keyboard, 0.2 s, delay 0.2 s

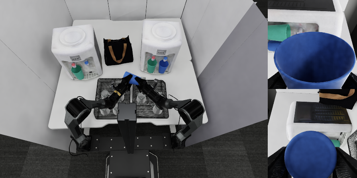R 29 844 508, -69 3 73, 3 100 -2, 60. L -14 846 525, 60 -1 80, -3 -100 1, 69. Camera 1091, 1 88 47, 100 -1 0

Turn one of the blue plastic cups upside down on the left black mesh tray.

R> x11 L> z30
